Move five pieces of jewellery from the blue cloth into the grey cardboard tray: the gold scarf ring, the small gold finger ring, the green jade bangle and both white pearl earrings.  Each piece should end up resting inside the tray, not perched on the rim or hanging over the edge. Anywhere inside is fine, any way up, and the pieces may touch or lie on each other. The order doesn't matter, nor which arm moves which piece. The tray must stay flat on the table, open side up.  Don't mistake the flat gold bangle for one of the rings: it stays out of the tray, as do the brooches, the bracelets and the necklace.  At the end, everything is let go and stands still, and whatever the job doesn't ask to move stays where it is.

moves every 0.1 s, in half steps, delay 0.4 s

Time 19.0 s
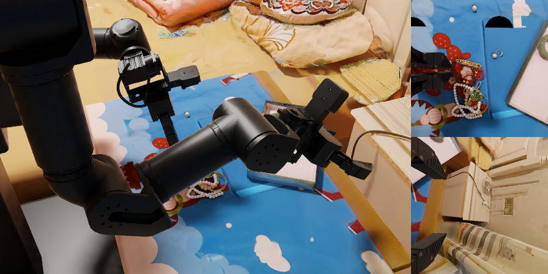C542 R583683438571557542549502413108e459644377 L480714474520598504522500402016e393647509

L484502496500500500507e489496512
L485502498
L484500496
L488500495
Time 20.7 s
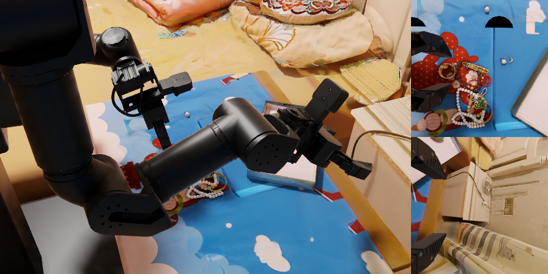C542 R583683438571557542549502413108e459644377 L476721474519598506531500405059e388647508

L501514498
L498514499
L498512499e506498513
L498506501501500502460e506498513
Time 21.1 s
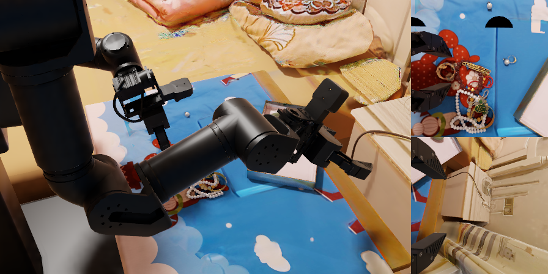C542 R583683438571557542549502413108e459644377 L476724474519598506532500405059e389647507

L501502502502500499460
L500500500500500500460
L498500499500500500464
L498500501500500500464
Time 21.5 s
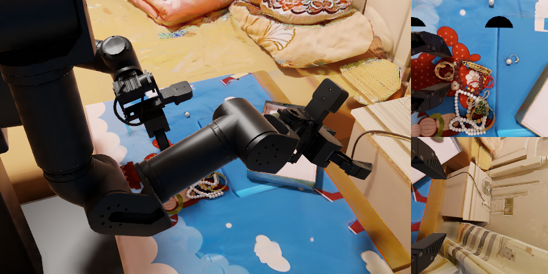C542 R583683438571557542549502413108e459644377 L476726474519598506533500405055e389647508

L500500500500500500464
hold
hold
hold
